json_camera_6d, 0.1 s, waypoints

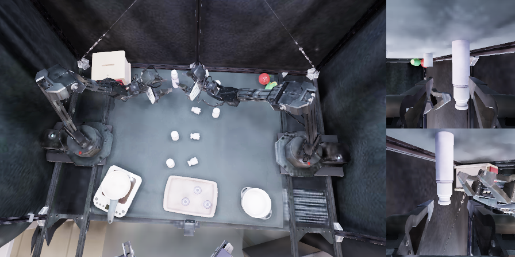R -56 -228 1023, -82 -39 41, -52 81 -27, 50. L -123 -208 1068, 84 -26 47, -42 -87 27, 51. Camera 1015, 0 -32 -95
{"right": {"position": [-0.056, -0.228, 1.023], "rotation": [0.225, 0.432, 0.873, -0.519, 0.812, -0.268], "gripper": 0.050}, "left": {"position": [-0.123, -0.208, 1.068], "rotation": [-0.336, 0.429, 0.839, -0.419, -0.865, 0.275], "gripper": 0.051}}

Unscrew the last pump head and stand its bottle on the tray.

{"right": {"position": [-0.053, -0.235, 1.026], "rotation": [0.215, 0.435, 0.874, -0.528, 0.805, -0.271], "gripper": 0.051}, "left": {"position": [-0.125, -0.223, 1.073], "rotation": [-0.325, 0.441, 0.837, -0.442, -0.853, 0.278], "gripper": 0.051}}
